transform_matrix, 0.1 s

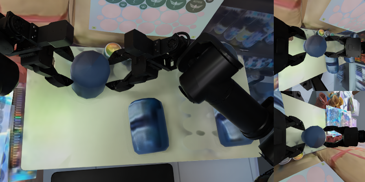R 433 95 112, 8 60 -80, 100 -9 3, 60. L 442 199 112, -3 -58 -82, -100 7 -1, 60. Camera 153 201 844, 29 -24 -93, -8 -97 23
right matrix: 0.049 0.996 0.076 0.433 0.795 -0.085 0.601 0.095 0.605 0.031 -0.796 0.112; gripper: 0.060
left matrix: -0.067 -0.997 -0.031 0.442 -0.814 0.073 -0.576 0.199 0.577 -0.013 -0.817 0.112; gripper: 0.060

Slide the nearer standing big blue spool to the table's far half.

right matrix: 0.037 0.997 0.067 0.430 0.787 -0.071 0.613 0.100 0.616 0.030 -0.787 0.114; gripper: 0.058
left matrix: -0.074 -0.997 -0.038 0.439 -0.803 0.082 -0.590 0.191 0.591 -0.013 -0.807 0.113; gripper: 0.058
